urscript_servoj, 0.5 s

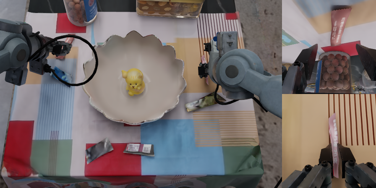R joints 39 39 -82 101 140 -29 53, 584 -217 16, 46 1 -89, 4 -100 0, 10. L joints 120 49 -65 -90 53 -24 11, 656 220 49, 55 -20 -81, 33 94 -1, 59. Camera 149 -1 868, 39 -2 -92, -1 -100 2
servoj([0.6741, 0.6853, -1.4253, 1.7650, 2.4493, -0.5013, 0.9175]) # right
rq_move(230) # right
servoj([2.0913, 0.8554, -1.1301, -1.5734, 0.9209, -0.4133, 0.1956]) # left
rq_move(108) # left

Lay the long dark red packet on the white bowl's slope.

servoj([0.7036, 0.6927, -1.4635, 1.7650, 2.4582, -0.4892, 0.9003]) # right
rq_move(254) # right
servoj([2.0932, 0.8554, -1.1273, -1.5715, 0.9242, -0.4126, 0.1947]) # left
rq_move(109) # left
